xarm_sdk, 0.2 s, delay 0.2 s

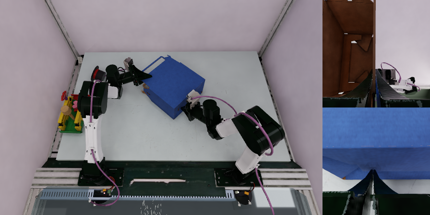R 331 -72 56, 66 69 -29, 72 -70 -1, 0. L 489 97 122, 36 -93 2, 1 2 100, 3. Camera -163 11 941, 49 3 -87, 0 -100 -3
right.set_servo_cartesian([331.5, -72.4, 56.0, -178.1, -73.2, 44.0])
right.set_gripper_position(0)
left.set_servo_cartesian([489.3, 97.4, 121.8, 89.1, 1.0, 21.0])
left.set_gripper_position(28)

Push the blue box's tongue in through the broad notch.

right.set_servo_cartesian([341.7, -64.6, 71.4, -180.6, -75.3, 46.5])
left.set_servo_cartesian([488.4, 87.4, 116.0, 90.0, 0.5, 20.1])
left.set_gripper_position(0)
